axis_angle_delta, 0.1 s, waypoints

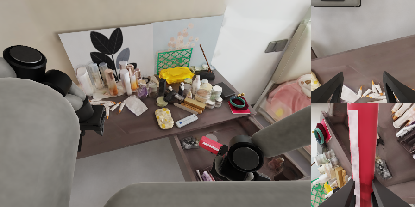R 309 -190 102, 61 -40 -68, -57 37 -73, 18. L 335 257 218, 0 1 -100, -1 100 1, 54. Base. Camera 67 60 625, 69 0 -72, -1 -100 -1

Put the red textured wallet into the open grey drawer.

right position: 0.0 0.0 0.0; rotation: -0.48 -0.74 0.47 0.7; gripper: 0.0
left position: 0.0 0.0 0.0; rotation: 0.70 -0.60 -0.38 0.5; gripper: 5.6
base: 1.4 0.3 -1.8
